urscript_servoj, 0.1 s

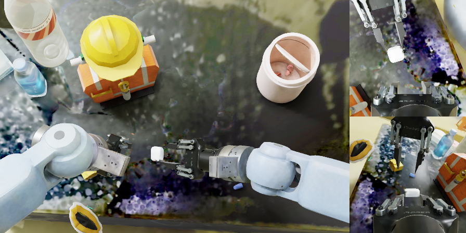R joints -20 35 -44 112 24 -22 -13, 423 -7 120, 38 66 -64, 92 -22 32, 34. L joints -12 -42 62 -105 1 21 56, 434 81 116, 12 -30 -95, -82 51 -26, 47. Camera 160 19 1231, 30 -6 -95, -19 -98 0
servoj([-0.3493, 0.6099, -0.7695, 1.9562, 0.4251, -0.3778, -0.2279]) # right
rq_move(170) # right
servoj([-0.2083, -0.7259, 1.0805, -1.8331, 0.0164, 0.3618, 0.9853]) # left
rq_move(139) # left

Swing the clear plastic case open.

rq_move(255) # right
servoj([-0.1294, -0.7240, 0.9902, -1.9306, -0.1028, 0.5969, 0.8511]) # left
rq_move(141) # left
